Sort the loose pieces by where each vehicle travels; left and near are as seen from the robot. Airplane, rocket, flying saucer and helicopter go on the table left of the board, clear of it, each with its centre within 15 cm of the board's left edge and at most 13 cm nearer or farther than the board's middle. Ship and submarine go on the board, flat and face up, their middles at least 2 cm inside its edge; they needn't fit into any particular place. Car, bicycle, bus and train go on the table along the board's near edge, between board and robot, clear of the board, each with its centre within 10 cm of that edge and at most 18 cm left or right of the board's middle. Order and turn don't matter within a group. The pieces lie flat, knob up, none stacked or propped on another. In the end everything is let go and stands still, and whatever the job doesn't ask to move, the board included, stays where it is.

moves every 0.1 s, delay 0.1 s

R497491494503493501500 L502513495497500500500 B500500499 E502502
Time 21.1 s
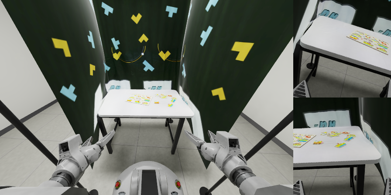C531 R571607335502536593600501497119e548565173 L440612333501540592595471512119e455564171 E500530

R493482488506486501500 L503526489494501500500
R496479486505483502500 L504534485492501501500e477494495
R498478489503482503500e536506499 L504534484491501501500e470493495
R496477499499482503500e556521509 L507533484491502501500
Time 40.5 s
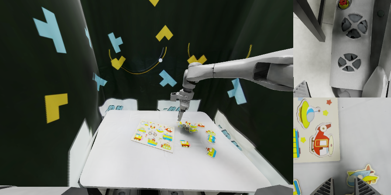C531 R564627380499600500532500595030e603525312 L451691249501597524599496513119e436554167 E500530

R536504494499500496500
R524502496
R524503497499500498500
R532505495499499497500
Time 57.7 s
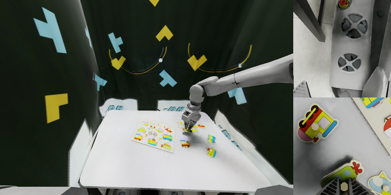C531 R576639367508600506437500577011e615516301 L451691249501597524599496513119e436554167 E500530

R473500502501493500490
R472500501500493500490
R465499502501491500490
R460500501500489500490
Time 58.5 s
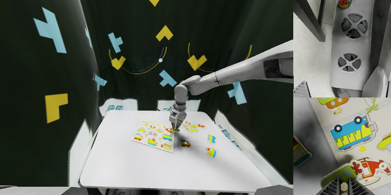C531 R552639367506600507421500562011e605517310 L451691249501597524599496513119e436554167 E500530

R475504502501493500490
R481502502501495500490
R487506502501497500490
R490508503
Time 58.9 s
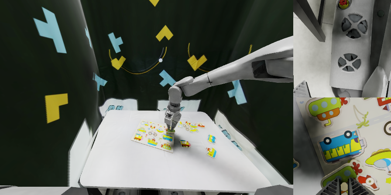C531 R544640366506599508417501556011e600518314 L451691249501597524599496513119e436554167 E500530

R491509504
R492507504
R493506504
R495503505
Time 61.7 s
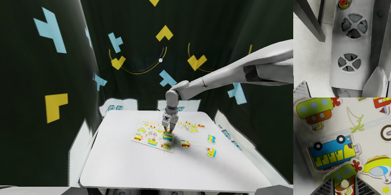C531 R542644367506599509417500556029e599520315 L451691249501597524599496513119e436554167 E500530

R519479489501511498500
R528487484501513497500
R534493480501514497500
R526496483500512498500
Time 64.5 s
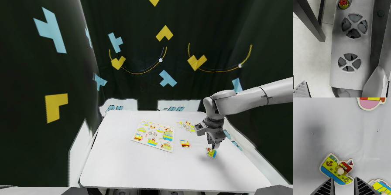C531 R603639333531595501498500600029e626518285 L451691249501597524599496513119e436554167 E500530

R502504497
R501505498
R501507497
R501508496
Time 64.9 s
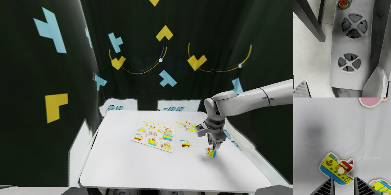C531 R604640333531595501498500600029e626519284 L451691249501597524599496513119e436554167 E500530

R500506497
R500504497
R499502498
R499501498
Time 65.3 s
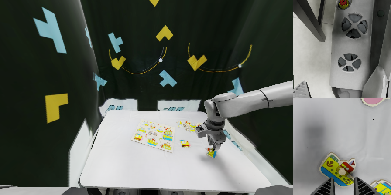C531 R604641332531595501498500600029e626520284 L451691249501597524599496513119e436554167 E500530

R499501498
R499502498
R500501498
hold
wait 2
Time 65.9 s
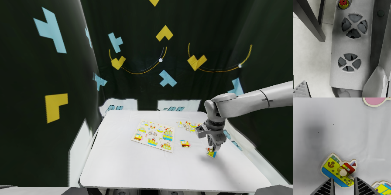C531 R604642332531595500498500600029e626520284 L451691249501597524599496513119e436554167 E500530

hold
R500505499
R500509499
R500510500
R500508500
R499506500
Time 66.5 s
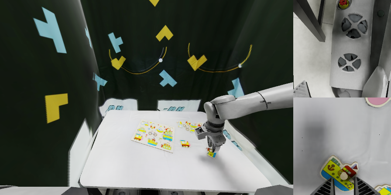C531 R604645332531595500498500600029e626521284 L451691249501597524599496513119e436554167 E500530

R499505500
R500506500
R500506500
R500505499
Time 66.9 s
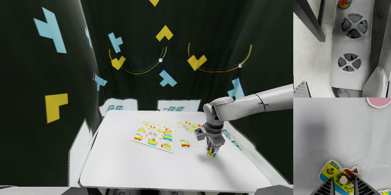C531 R604647332531595501497500600029e626523285 L451691249501597524599496513119e436554167 E500530

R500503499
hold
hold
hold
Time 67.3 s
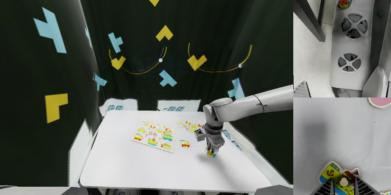C531 R604648332531595501497500600029e626523285 L451691249501597524599496513119e436554167 E500530

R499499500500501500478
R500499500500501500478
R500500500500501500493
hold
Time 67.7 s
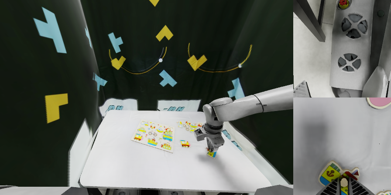C531 R604648332531595500498500600011e626523285 L451691249501597524599496513119e436554167 E500530

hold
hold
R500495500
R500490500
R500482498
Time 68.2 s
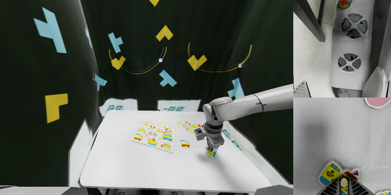C531 R604647332531595500498500600011e626523285 L451691249501597524599496513119e436554167 E500530

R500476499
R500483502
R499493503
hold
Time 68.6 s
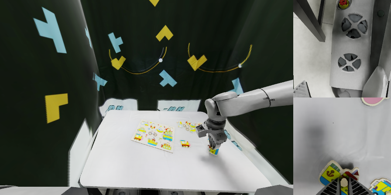C531 R604640332531595500499500600011e626519284 L451691249501597524599496513119e436554167 E500530

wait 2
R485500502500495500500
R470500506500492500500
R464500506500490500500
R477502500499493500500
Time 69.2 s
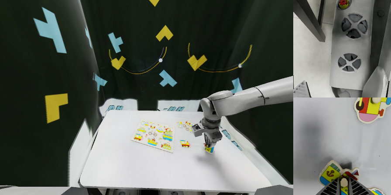C531 R596639334530595503492499600011e624519288 L451691249501597524599496513119e436554167 E500530

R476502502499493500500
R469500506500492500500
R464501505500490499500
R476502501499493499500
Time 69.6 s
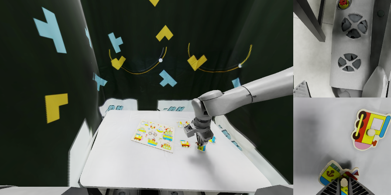C531 R585639337530595507481499598011e619520296 L451691249501597524599496513119e436554167 E500530

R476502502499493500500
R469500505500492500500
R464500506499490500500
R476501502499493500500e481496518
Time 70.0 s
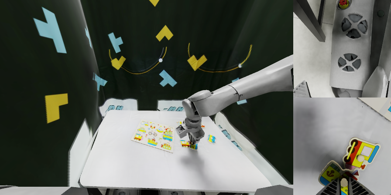C531 R573639339529595510470499595011e612520304 L451691249501597524599496513119e436554167 E500530

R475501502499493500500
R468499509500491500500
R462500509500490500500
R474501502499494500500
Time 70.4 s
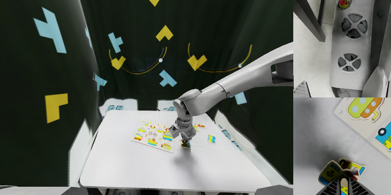C531 R562638341528595513459499591011e604519311 L451691249501597524599496513119e436554167 E500530

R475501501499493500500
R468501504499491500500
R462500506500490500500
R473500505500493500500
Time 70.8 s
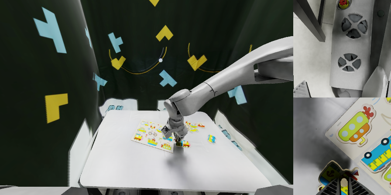C531 R551638343526595516450500587011e596519316 L451691249501597524599496513119e436554167 E500530

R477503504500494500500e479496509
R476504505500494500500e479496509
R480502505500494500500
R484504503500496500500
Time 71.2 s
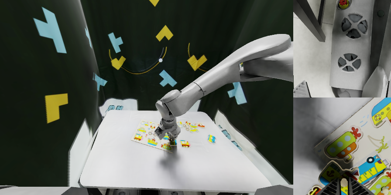C531 R542639345526595518443500582011e588518320 L451691249501597524599496513119e436554167 E500530

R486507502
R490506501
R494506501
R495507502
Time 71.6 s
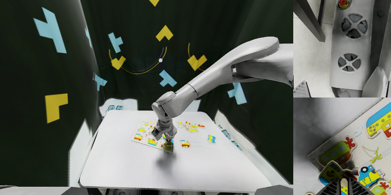C531 R538641345525595518441500581011e584520322 L451691249501597524599496513119e436554167 E500530

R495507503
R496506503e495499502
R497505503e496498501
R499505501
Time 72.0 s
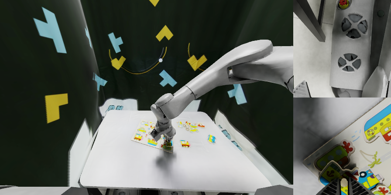C531 R537644346525595519441500581011e582521322 L451691249501597524599496513119e436554167 E500530

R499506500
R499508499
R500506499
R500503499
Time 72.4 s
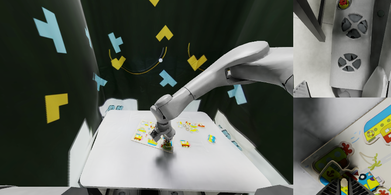C531 R537645346525595519441500581011e581522322 L451691249501597524599496513119e436554167 E500530

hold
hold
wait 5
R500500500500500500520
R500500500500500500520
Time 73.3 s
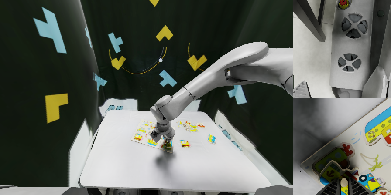C531 R537646346525595519441500581014e581522323 L451691249501597524599496513119e436554167 E500530

R500500500500500500513
hold
hold
hold
